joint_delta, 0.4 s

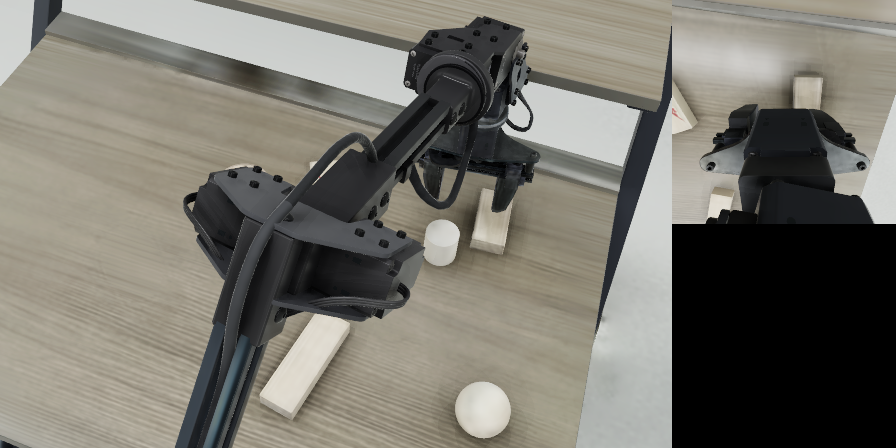R joints -7 39 -24 -1 73 -15, 440 -57 52, 3 -2 -100, 14 -99 2, 49. Camera -20 -124 593, 56 23 -80, 38 -92 0

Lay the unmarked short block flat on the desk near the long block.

R474541432510546474499
